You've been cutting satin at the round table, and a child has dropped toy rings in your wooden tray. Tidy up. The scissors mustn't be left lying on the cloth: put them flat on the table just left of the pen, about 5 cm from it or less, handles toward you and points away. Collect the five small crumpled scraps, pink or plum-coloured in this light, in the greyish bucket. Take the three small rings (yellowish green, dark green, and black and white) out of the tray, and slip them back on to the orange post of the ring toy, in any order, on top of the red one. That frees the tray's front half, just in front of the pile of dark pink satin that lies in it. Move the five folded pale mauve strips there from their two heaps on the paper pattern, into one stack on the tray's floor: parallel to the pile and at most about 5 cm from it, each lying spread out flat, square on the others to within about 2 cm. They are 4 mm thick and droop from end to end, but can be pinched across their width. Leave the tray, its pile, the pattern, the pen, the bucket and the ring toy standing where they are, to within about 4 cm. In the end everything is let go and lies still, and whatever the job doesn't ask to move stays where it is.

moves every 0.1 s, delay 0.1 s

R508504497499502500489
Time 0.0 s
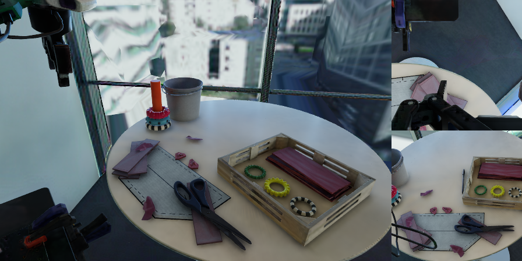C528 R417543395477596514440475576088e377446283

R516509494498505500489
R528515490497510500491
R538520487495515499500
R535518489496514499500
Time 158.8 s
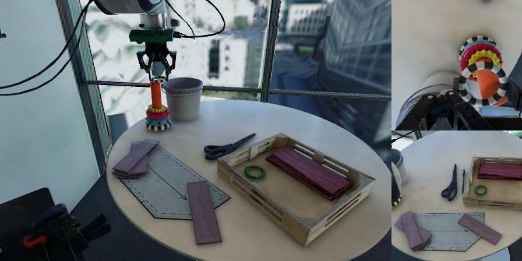C528 R466565470501600502400500507059e426471358

R490488510498502501490
R490488510498502501490
R490488510498502501490
R490488510498502500490
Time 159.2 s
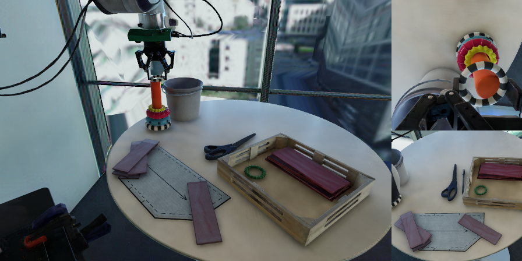C528 R464565473500600502400500507059e426473359

R490489510
R492489507
R494489505
R496489503498502501490
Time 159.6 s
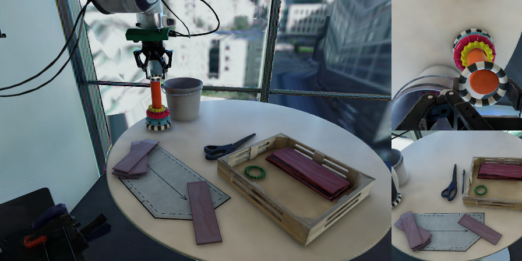C528 R462565475501600502400501507059e425474361

R497488502498502501490
R497488501498502501490
R497488501
R496490501
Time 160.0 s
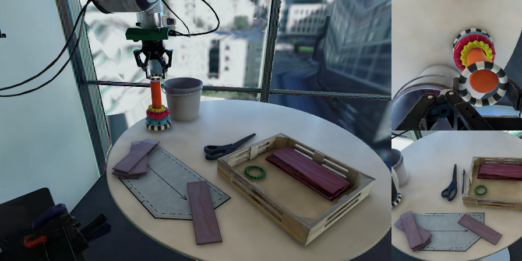C528 R462564475501600501400500508059e425474361

R496494502
R497498501
hold
R500502500
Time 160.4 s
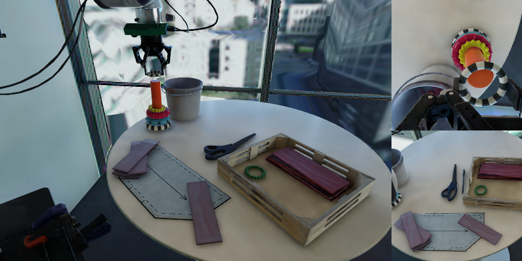C528 R461562475500600500400500509059e425474361

hold
hold
hold
hold
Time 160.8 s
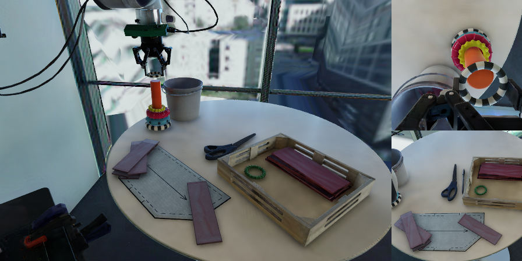C528 R461562475500600500400500509059e425475362

hold
R500506499
R500513499
R500517499
R500520500
R500525500
R501528501
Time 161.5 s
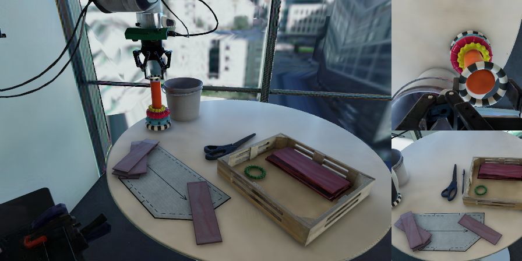C528 R461567475499600498400499509059e426477363

R501531502
R501531501
R501529500
R502524500
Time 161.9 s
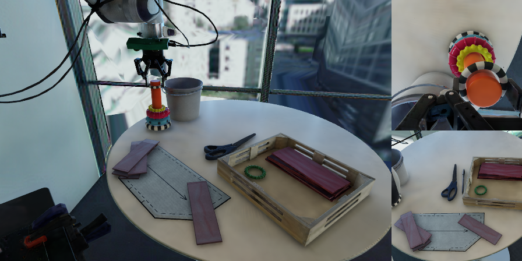C528 R461575475498600498400498509059e427479364

R502517500
R502513500502500498490
R502512500502500498490
R501512499502500498490
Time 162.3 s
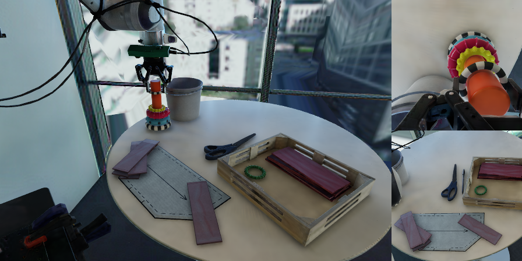C528 R461579475498600498400498509059e427481365

R501513499502500497490
R501514499502500497490
R502513499502500497490
R502509499502499497490
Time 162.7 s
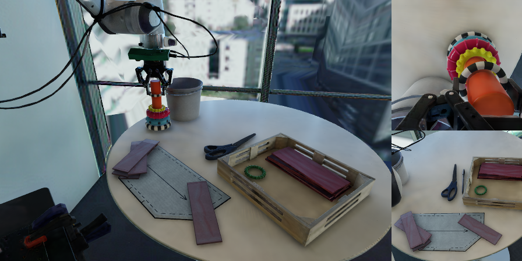C528 R461582475498600498400498510059e427481365

R502506499502499497490
R502504499502499497490
R502503499501499497490
R502503499501499497490
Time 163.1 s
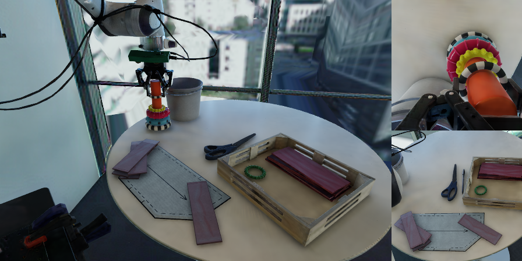C528 R461583475498600499400498510059e427482366

R502503498
R501501498
R500499498
R500497498
